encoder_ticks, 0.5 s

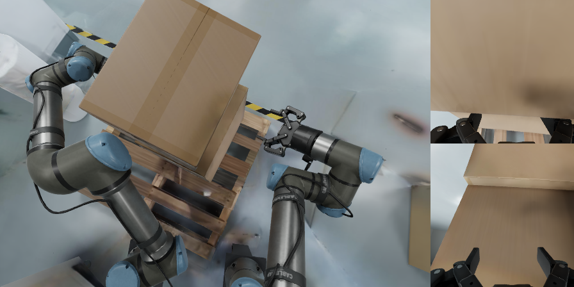R joints -99 -96 -118 -23 147 118, 539 -194 614, 41 78 -48, -91 39 -14, 88. L joints -60 -142 -55 -111 54 149, 712 279 395, -15 -76 -63, -97 25 -8, 88. Camera 302 -106 1326, 21 8 -97, 12 -99 -6
918,960,707,1789,3725,3395,88,1367,436,1422,790,2665,3739,88

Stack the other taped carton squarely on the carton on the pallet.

918,960,707,1789,3725,3395,88,1365,423,1397,839,2673,3730,88
